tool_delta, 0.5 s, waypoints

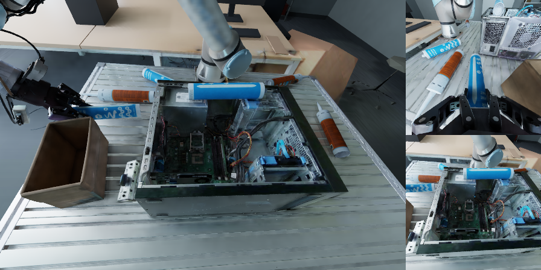R -348 427 387, 61 77 19, 29 1 -96, 48. Camera 486, 8 80 60, 100 -10 0

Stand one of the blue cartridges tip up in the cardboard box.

R556537320489452474489
